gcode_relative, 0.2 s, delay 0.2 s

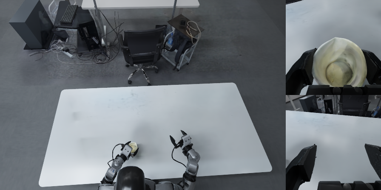R 303 -269 174, 87 41 -29, 40 -91 -7, 80. L 256 15 88, 71 -58 -40, -63 -77 0, 66. Camera 53 -28 1150, 49 -3 -87, -4 -100 1

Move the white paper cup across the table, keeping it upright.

T2 G91 G1 X9.5 Y-7.8 Z-0.4 A0.2 B0.0 C-0.5 S58.9
